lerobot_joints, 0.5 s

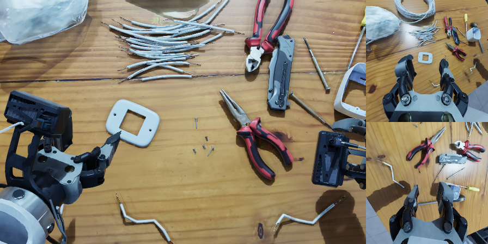R joints -101 -36 92 -126 -53 -50 56, 314 -240 103, 28 42 -86, 95 -21 22, 47. L joints 103 -60 -73 -136 60 11 -48, 349 119 164, 69 -43 -58, -40 -90 19, 61. Camera 216 2 902, 19 -1 -98, -7 -100 0
{"right_j1.pos": -101.0, "right_j2.pos": -35.8, "right_j3.pos": 92.3, "right_j4.pos": -126.0, "right_j5.pos": -53.2, "right_j6.pos": -49.8, "right_j7.pos": 56.4, "right_grip.pos": 39, "left_j1.pos": 103.2, "left_j2.pos": -60.2, "left_j3.pos": -73.0, "left_j4.pos": -136.3, "left_j5.pos": 59.8, "left_j6.pos": 11.3, "left_j7.pos": -47.8, "left_grip.pos": 50}

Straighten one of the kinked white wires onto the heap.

{"right_j1.pos": -92.5, "right_j2.pos": -23.0, "right_j3.pos": 76.2, "right_j4.pos": -125.9, "right_j5.pos": -58.8, "right_j6.pos": -57.4, "right_j7.pos": 49.1, "right_grip.pos": 21, "left_j1.pos": 106.6, "left_j2.pos": -60.8, "left_j3.pos": -68.2, "left_j4.pos": -136.7, "left_j5.pos": 60.5, "left_j6.pos": 9.3, "left_j7.pos": -44.6, "left_grip.pos": 34}
